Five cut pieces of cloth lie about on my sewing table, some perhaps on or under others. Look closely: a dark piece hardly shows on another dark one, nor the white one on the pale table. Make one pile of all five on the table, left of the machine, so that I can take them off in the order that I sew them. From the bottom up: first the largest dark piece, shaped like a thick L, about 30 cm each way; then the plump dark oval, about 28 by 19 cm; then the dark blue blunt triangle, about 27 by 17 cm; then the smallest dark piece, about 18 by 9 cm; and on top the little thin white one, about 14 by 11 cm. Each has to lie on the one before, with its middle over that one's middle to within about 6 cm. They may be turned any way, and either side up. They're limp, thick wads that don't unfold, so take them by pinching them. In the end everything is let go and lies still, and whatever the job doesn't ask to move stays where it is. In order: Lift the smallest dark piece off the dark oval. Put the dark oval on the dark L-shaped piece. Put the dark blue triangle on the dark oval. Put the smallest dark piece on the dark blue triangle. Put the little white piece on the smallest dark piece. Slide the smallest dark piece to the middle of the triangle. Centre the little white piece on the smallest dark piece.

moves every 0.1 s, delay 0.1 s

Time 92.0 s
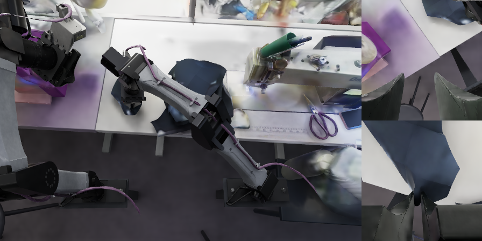C571 R455691331475595516596524511009 L422637331521588543577513437041

R497489501502500502491
R498490501
R498493501
R498495501
R498497501
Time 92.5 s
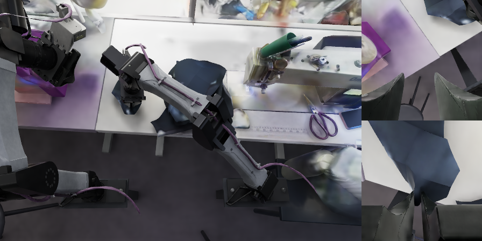C571 R455689331473595517596525512009 L422637331521588543577513437041

R499498501
hold
hold
hold
R503491501502494502491
R506482502504487503491
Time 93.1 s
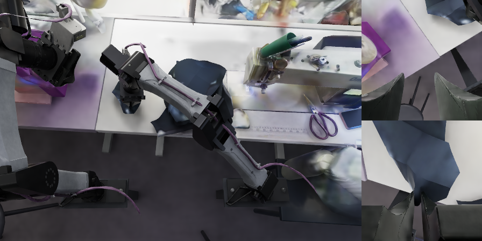C571 R454688332472594518596526512009 L422637331521588543577513437041

R510473501506481505491
R513470502507477506491
R515471501507475505491
R515475499506474504491
R514476498506473504491
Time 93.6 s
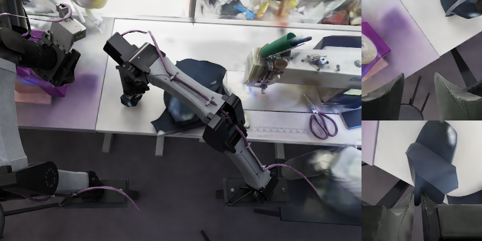C571 R457674333461590522589530534009 L422637331521588543577513437041

R514476498506473504491
R517474498506473504491
R517472499506472505491
R516471500507472506491
R514469501508472508491
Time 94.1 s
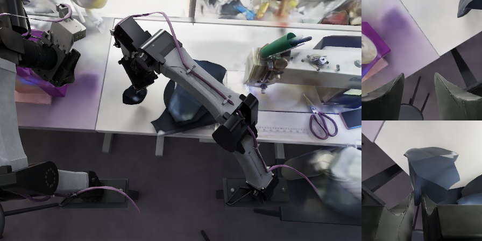C571 R464663334452586516573530561009 L422637331521588543577513437041

R514472501510473506491
R514474501511474503491
R514480501514476498491
R513485504516478495491
R514493505517480492491
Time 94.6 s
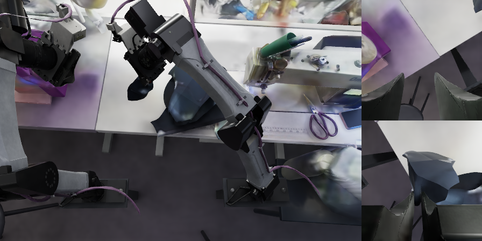C571 R471652334447584512552522583009 L422637331521588543577513437041

R515496508518481490491
R518499509518482488491
R519497509520482488491
R520496508519483488491
R521499506518483488491
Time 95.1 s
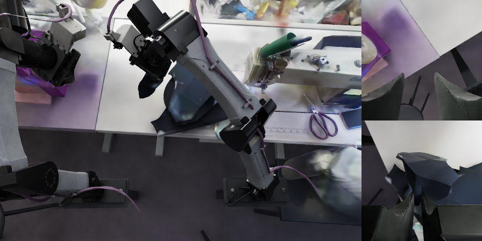C571 R479649337455587520536497593009 L422637331521588543577513437041

R527506510511485488491
R534513514505488488491
R528514512501491491491
R532518517500493491491
R534519516499493492491
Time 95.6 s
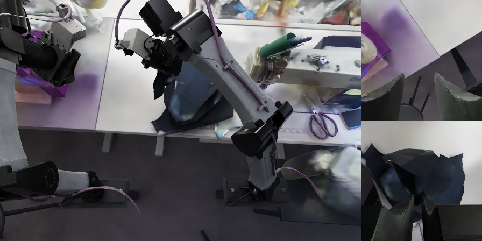C571 R489648340461589525521482596009 L422637331521588543577513437041

R538520518499492492491
R527516512498493495491
R524516512498492495491
R526518512497492495491
R533522515496491494491
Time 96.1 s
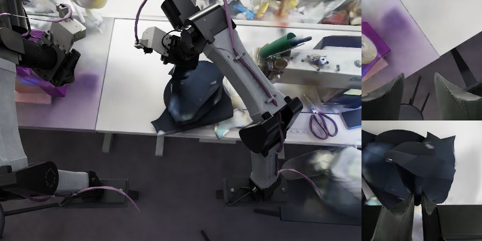C571 R502651347467591524515480597009 L422637331521588543577513437041

R525520510496493495491
R522523509496492495491
R523527510495491495491
R529531514494491494491
R522526511495493496491
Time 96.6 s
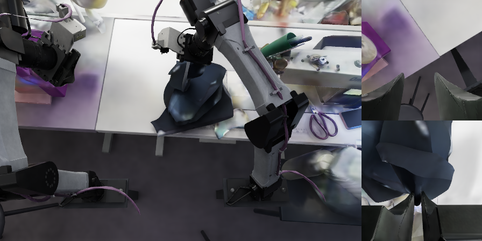C571 R514656353473594522509480598009 L422637331521588543577513437041

R519534509492493496491
R518544509488492495491
R521550511485492494491
R521556511484493493491
R516553512486494495492
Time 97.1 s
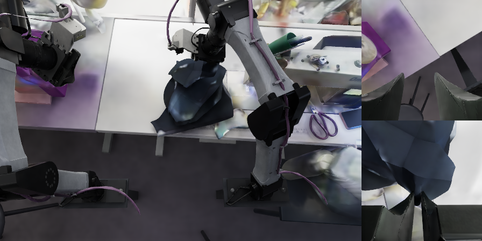C571 R525664357479597514503486599009 L422637331521588543577513437041

R509543509487495497491
R506538506488496498491
R501532504490497499491
R499526501492497500491
R497520500494498501520
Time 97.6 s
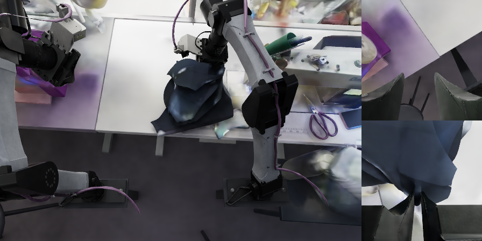C571 R530673361483599504499496600009 L422637331521588543577513437041

R498518499494498501520
R498519499494499501516
R498519499494499501500
R498517499495499501500
R499511499497499501500
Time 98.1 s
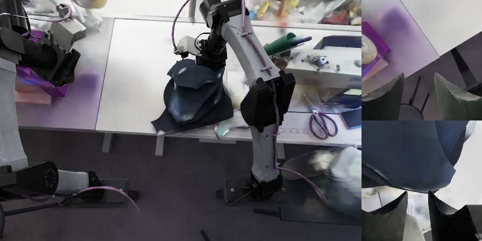C571 R529676361483599501498499600028 L422637331521588543577513437041

R500493499501499504500
R500479498505500506500
R502461499510500510509
R503441499516499513509
R502437498516499513510
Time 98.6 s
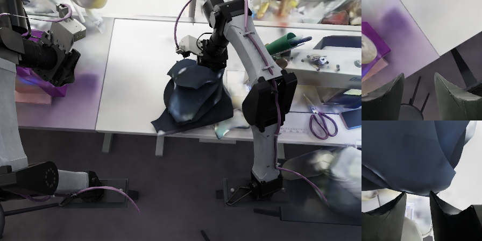C571 R529674361477597502497497600034 L422637331521588543577513437041

R501445497514499511505
R499468496508499507500
R499484498505499504500
R500489497503500502500
R501490497
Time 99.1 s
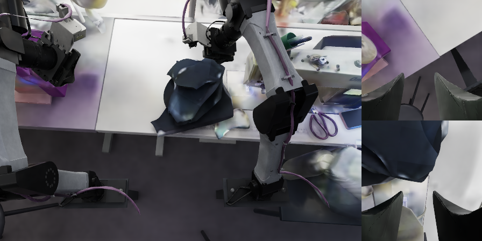C571 R530661362467593514498484599041 L422637331521588543577513437041

R501489496
R501489496
R501490497
R501492498
R500497499
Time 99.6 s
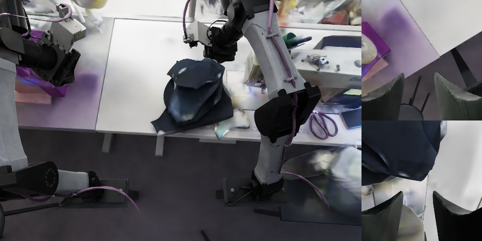C571 R530659361466593516498482598041 L422637331521588543577513437041

hold
hold
hold
hold
R502502491500507501500
R504503482499515502500
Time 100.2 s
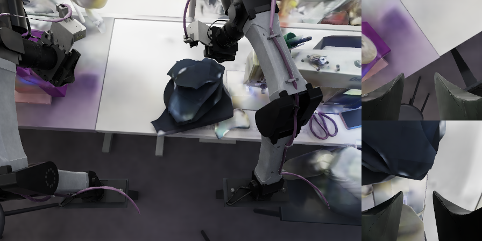C571 R530658361466593517498481598041 L422637331521588543577513437041

R507500471498522503500
R507497469498526503500
R508499468498528502500
R506503468497528502500
R505506468496528502500
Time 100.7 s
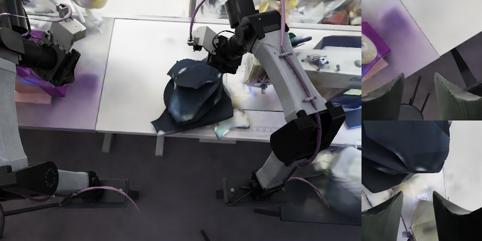C571 R533659351466590526526482595041 L422637331521588543577513437041

R506507470497529502500
R506507471497529502500
R505508472497529502500
R505510474497530502500
R505512475498530501500
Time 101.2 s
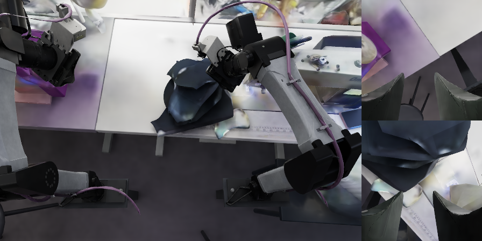C571 R535661338472590534557487581041 L422637331521588543577513437041

R505514476498530501495
R505514477498530501495
R504515479498530502500
R504517480499531502500
R504518481499531501500
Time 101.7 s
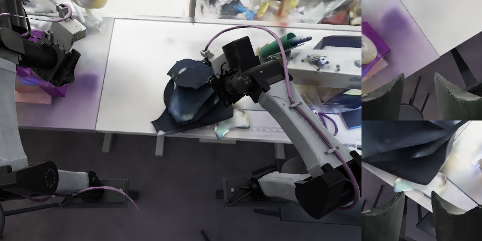C571 R535667327480590539582493557037 L422637331521588543577513437041

R504519481499531501500
R503520483500531501500
R503521484500530501500
R503514491501523500500
R503513494501521500500
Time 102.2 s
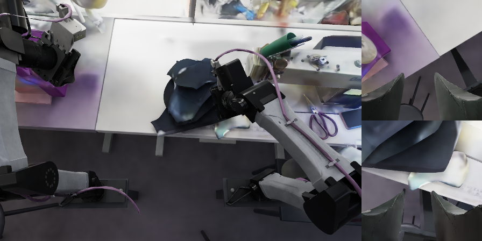C571 R536676318491591541596498527037 L422637331521588543577513437041

R502513496502519500500
R502514494501517499500
R502511495501514499500
R502508497502512499500
R502507498502511498500
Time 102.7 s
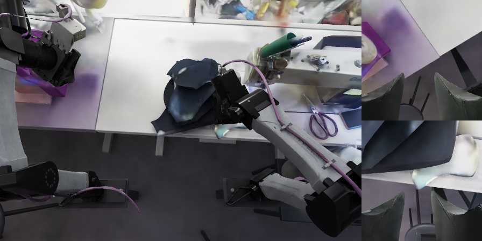C571 R536681315497591541600501507037 L422637331521588543577513437041

R502507498502510498500
R502508499502510498500
R503508498502509498500
R502506499502508497500
R502503501502505497500
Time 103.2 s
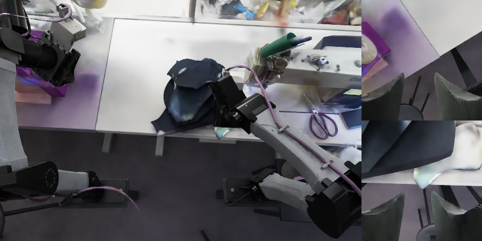C571 R536684313500591541600502495037 L422637331521588543577513437041

R502501502502503497500
R503502502502502496500
R503501502502501496500
R503501502502501496500
R503501502501501497500
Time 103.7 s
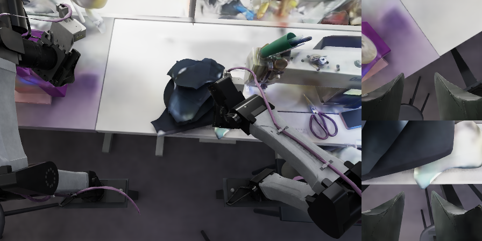C571 R536684313501591542600502492037 L422637331521588543577513437041

R502501502
R501502501
hold
hold
hold
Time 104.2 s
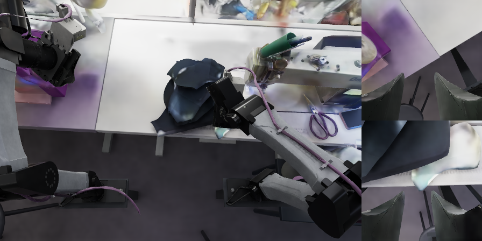C571 R537684313504590543600500491037 L422637331521588543577513437041

hold
hold
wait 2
R499509498
R499518497500501500500
R501529492499502499495
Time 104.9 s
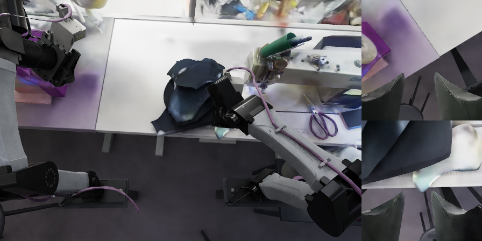C571 R536686314503590544600501491037 L422637331521588543577513437041

R502535491499503499495
R503532494499503499500
R504528497499503499500
R504522502
R504520504
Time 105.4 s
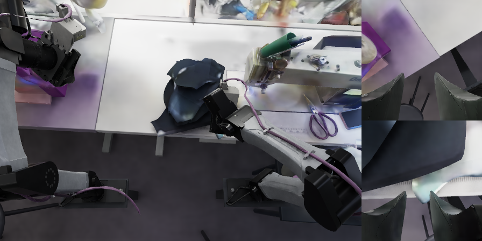C571 R535698313503590544599501489032 L422637331521588543577513437041

R505517506
R506516506
R507511504
R507507501
R507506501
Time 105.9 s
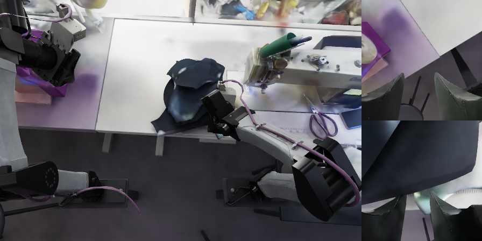C571 R534703315503590544599501489032 L422637331521588543577513437041

R507506500
R507506500
R507506500
R507506500498501498468
R507506500498501498468
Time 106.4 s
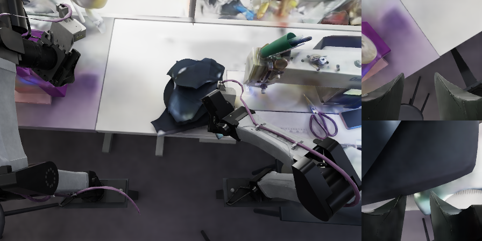C571 R535703315504590544599501489023 L422637331521588543577513437041

R504506498498501499486
R504504497498501499491
R504504497498501499491
R504503497498500499491
R505497492495500500491
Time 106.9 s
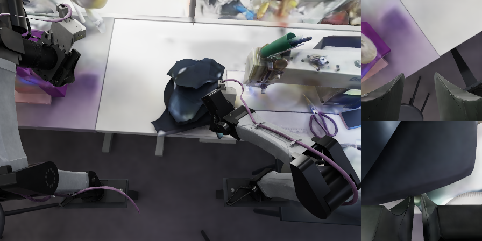C571 R535704316504590544599501489009 L422637331521588543577513437041

R506490487492500500491
R506481485490500500491
R502473488490499503491
R495467497493498506491
R489462505497498508491
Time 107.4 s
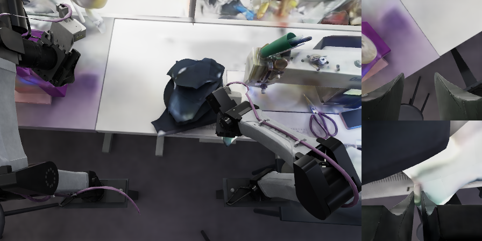C571 R542702307511596526599492486009 L422637331521588543577513437041

R485467512502497509491
R485475513505497508491
R486481511506498507491
R487482511506498506491
R488482511506498506491
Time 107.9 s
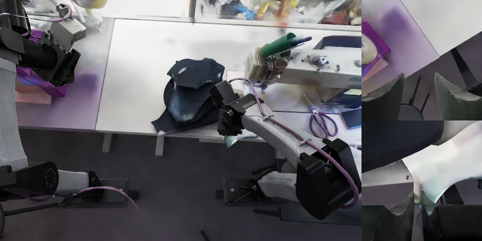C571 R541698306508597521599494487009 L422637331521588543577513437041

R488482511506498506491
R490485509505498505491
R494491505503499503491
R497496502
R498498501
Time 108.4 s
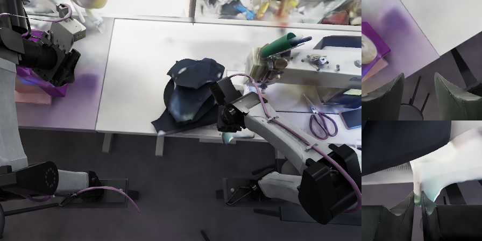C571 R539694309504597526599500488009 L422637331521588543577513437041

R499498501
hold
hold
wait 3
R501491499501500500491
R503481498502500500491
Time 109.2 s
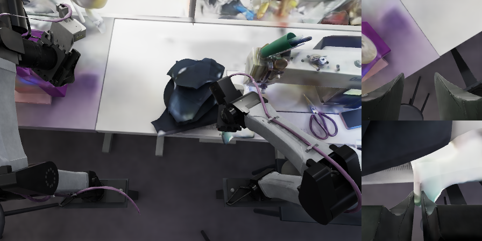C571 R539693309503597526599500488009 L422637331521588543577513437041

R504468499504500500491
R505461500506500500491
R506458503506500499491
R507458505506500498491
R507456510507499498491
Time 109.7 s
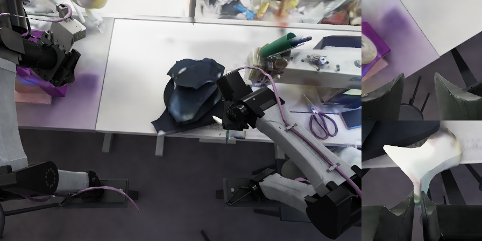C571 R540678307502596529599502488009 L422637331521588543577513437041

R508453512507498498491
R508449518508496497491
R509447523509496497491
R508453532508495496491
R507461538506495495491
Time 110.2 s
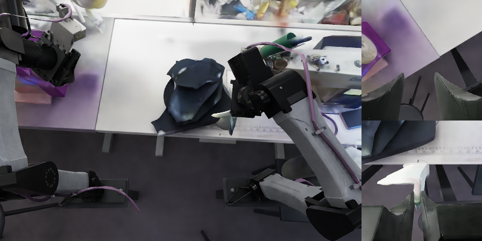C571 R541654312499592540600504493009 L422637331521588543577513437041

R505476542504495495491
R504485543504494496491
R503496530502495497491
R500500532501495498491
R498502538502496499491
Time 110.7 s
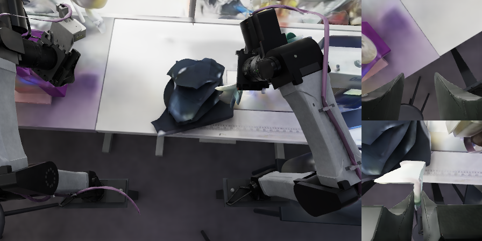C571 R543643327498588548600502499009 L422637331521588543577513437041

R498504534501497499491
R498507534500496499491
R497506539501496499491
R498507534501497500491
R498509534501497499491
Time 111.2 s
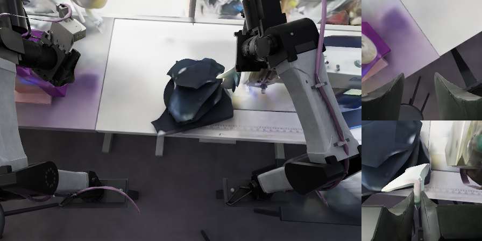C571 R542641341496585552600502503009 L422637331521588543577513437041

R497508538501496500491
R497507534501497500491
R498510536501497500491
R497509540502496500491
R498508534501497500491
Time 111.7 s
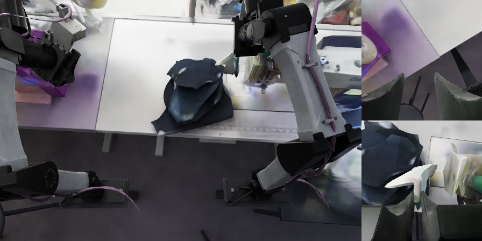C571 R542640354495582556600502507009 L422637331521588543577513437041

R496512535500497500491
R493511539501496500491
R495512533501497500491
R488517522497497499491
R480519513493498499491
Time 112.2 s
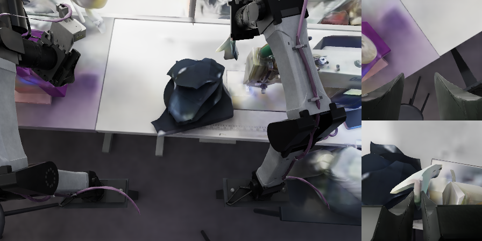C571 R540640367492580560599502511009 L422637331521588543577513437041

R474521502490498498491
R469525493489499498491
R467525486490500499491
R469523485492502499491
R471525484492504498491
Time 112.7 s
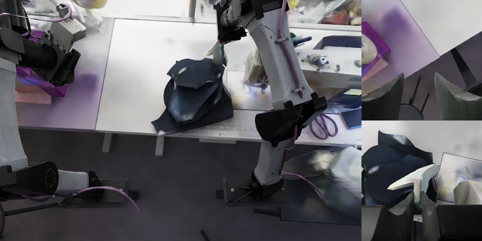C571 R530644365490585551599503516009 L422637331521588543577513437041

R471530481492505497491
R472536480491505496491
R474537479491505495491
R476535482495506496491
R477537483497506497491
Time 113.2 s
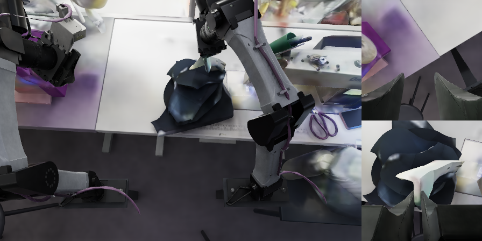C571 R517652357491589544599502515009 L422637331521588543577513437041

R482538482498506497491
R485533481499506498491
R489528484501505498491
R491528486502505498491
R495527488502504498491
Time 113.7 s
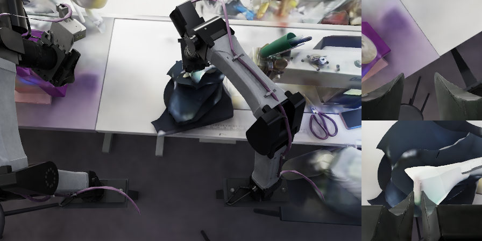C571 R508665352493590544599502512009 L422637331521588543577513437041

R498527489501504498491
R501521492500503497491
R504514494500503497491
R503507496501503497520
R503506496500502498520
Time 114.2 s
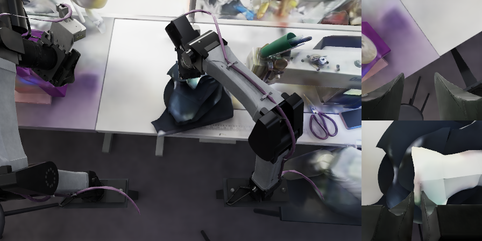C571 R506671350493589545599502511011 L422637331521588543577513437041

R503505496500502498516
R503506496500502498500
R503505497
R501502498
R501488499
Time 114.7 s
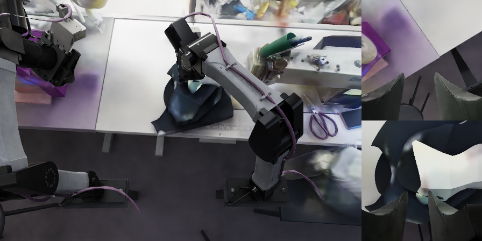C571 R507672349495589545600500509028 L422637331521588543577513437041

R500476498
R499456497501500501510
R495442498503500502510
R494450499504500503509
R494465500503500502500
